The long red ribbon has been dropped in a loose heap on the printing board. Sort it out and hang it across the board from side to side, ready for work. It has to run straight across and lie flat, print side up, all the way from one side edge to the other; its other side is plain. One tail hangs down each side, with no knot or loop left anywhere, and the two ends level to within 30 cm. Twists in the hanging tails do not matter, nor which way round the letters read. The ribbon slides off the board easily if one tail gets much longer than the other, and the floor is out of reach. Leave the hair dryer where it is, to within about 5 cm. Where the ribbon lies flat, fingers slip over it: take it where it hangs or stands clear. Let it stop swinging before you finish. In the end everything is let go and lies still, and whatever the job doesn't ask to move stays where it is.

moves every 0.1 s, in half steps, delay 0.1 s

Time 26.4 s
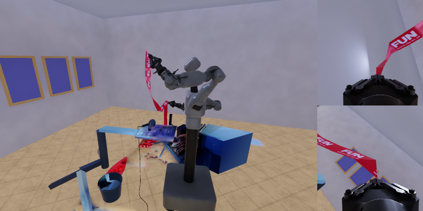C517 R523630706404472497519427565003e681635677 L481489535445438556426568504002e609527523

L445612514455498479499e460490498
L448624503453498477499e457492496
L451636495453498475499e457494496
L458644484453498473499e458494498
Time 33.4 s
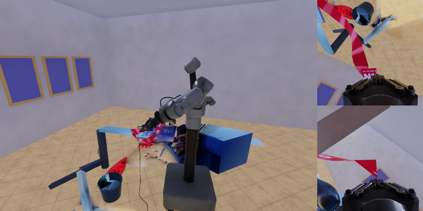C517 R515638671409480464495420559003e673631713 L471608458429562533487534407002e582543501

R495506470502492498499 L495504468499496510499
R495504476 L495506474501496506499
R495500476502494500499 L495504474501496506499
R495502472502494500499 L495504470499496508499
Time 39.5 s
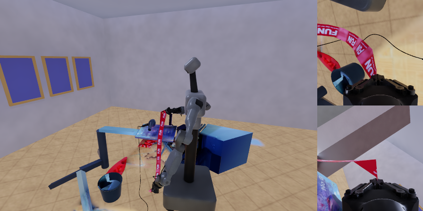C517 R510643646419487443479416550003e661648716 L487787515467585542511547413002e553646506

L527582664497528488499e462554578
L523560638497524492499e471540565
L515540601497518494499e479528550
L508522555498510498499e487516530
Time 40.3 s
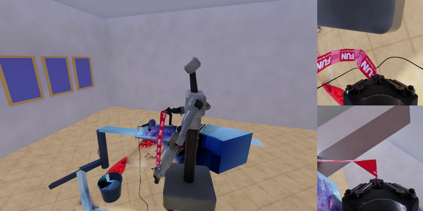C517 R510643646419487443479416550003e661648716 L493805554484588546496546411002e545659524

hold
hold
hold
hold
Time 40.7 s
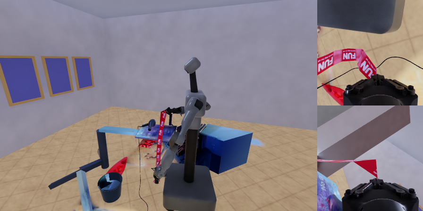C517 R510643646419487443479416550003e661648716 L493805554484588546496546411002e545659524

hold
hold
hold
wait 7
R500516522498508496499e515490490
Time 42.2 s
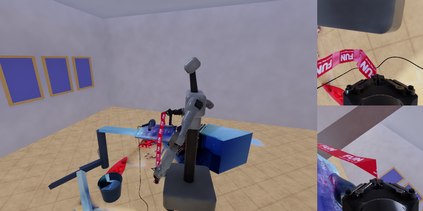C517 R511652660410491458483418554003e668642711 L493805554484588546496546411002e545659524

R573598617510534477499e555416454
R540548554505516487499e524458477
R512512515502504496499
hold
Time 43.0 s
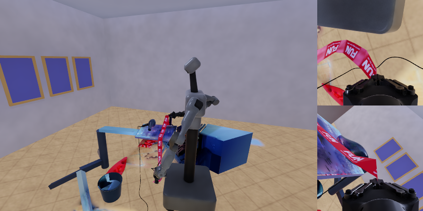C517 R523672684402507481484418554003e680626702 L493805554484588546496546411002e545659524

hold
hold
hold
hold
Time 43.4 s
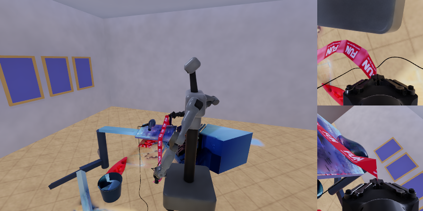C517 R523672684402507481484418554003e680626702 L493805554484588546496546411002e545659524

hold
hold
R499508508502502502499e500506496
R499532526504508502499e497520488
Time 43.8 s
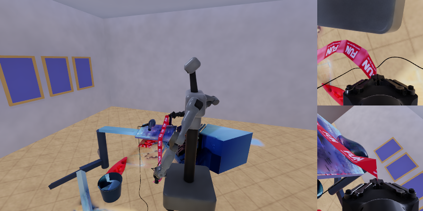C517 R523672684402507482484417554003e680627702 L493805554484588546496546411002e545659524

R499564548506514503499e492540477
R503594562510520503499e484558467
R505618564512522503499e478570462
R506630554510522503499e469580457
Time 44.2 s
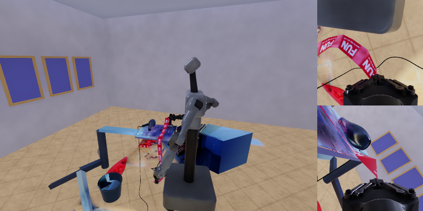C517 R524685694400506492491413549003e678634698 L493805554484588546496546411002e545659524

R504636540510520503499e461586454
R502634518510516503499e455584452
R500626496508512503499e449580455
R496612478504508504499e449572459
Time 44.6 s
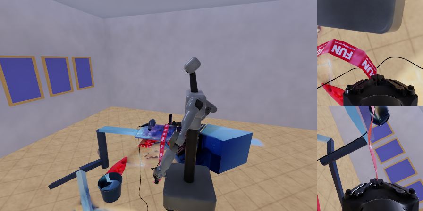C517 R525711701400503504499409542003e671649690 L493805554484588546496546411002e545659524

R492592467502504502499e452560465
R490566467502502502499e461544472
R493538475e474528483
R495518486e487514491
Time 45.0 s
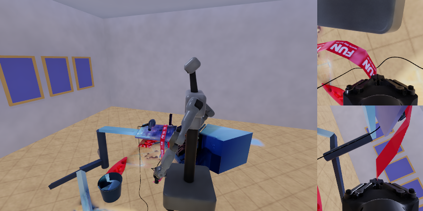C517 R525727696400501507502408539003e663659684 L493805554484588546496546411002e545659524

R497504494
R498500496
R498498496
R498498496
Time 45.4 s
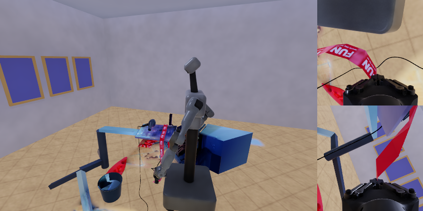C517 R524728695400501508502408539003e662661683 L493805554484588546496546411002e545659524

R498500496
R498500496
hold
hold
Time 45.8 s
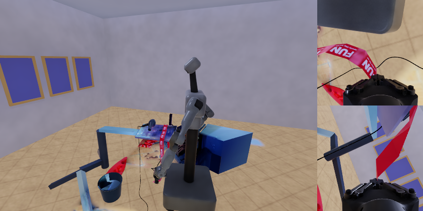C517 R524728695400501508502408539003e662661683 L493805554484588546496546411002e545659524

hold
hold
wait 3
R500500500500500500540 L500500500500500500540
R500500500500500500540 L500500500500500500540
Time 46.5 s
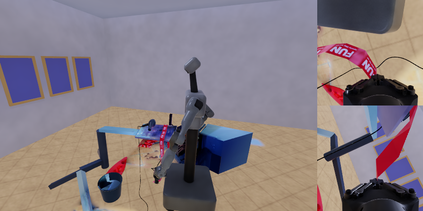C517 R524728695400501507502408539006e662661683 L493805554484588546496546411006e545659524

R500500500500500500540 L500500500500500500540
R500500500500500500531 L500500500500500500529
R500500500500500500518 L500500500500500500517
R500500500500500500509 L500500500500500500508
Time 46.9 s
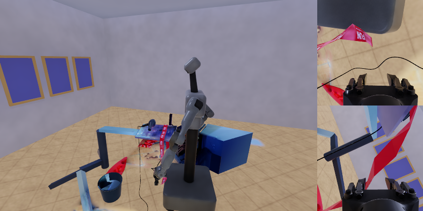C517 R524728695400501507502408539053e662661683 L493805554484588546496546411053e545659524

hold
hold
hold
hold
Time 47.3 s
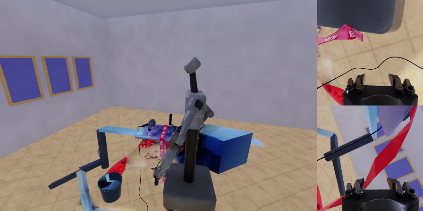C517 R524728695400501507502408539058e662660683 L493805554484588546496546411058e545658523

R528484503 L502478478
R555466504 L503454455
R575462508 L502440441
R575460508 L505440455
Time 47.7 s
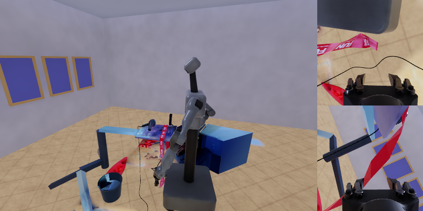C517 R530724695400500507502408540058e667656683 L493799547484588545496545411058e545653517

R575460508e547434527 L508442461
R573460508e543432530 L505442453
R546480501 L503466474
R518496500 L500488498
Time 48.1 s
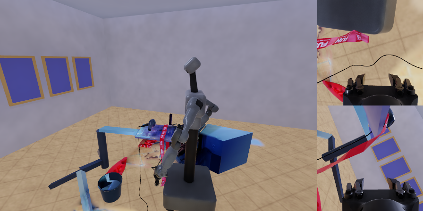C517 R543716696400501508502408539058e675645686 L494788536484588545496545411058e547643507

L503500514
L501500506
hold
hold
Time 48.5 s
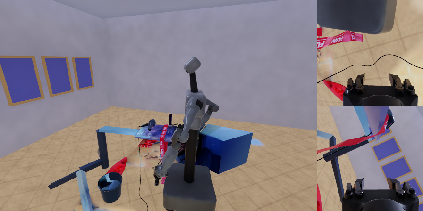C517 R544716696400501507502408539058e676643687 L494788537484588545496545411058e548642506

hold
hold
hold
hold
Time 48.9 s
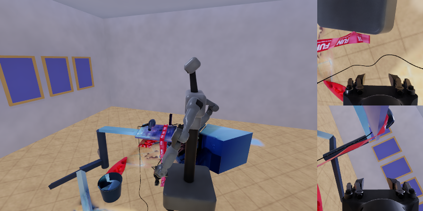C517 R544716696400501507502408539058e676643687 L494788537484588546496545411058e547642506

hold
hold
hold
hold
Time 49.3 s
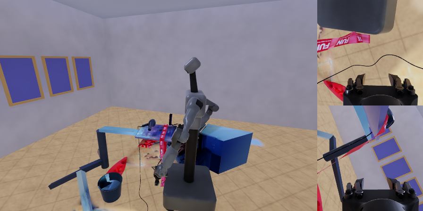C517 R544716696400501507502408539058e676643687 L494788537484588546496546411058e547642506

hold
hold
hold
hold
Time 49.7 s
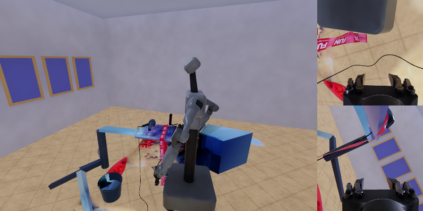C517 R544716696400501507502408539058e676643687 L494788537484588546496546411058e547642506

hold
hold
hold
hold
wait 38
done
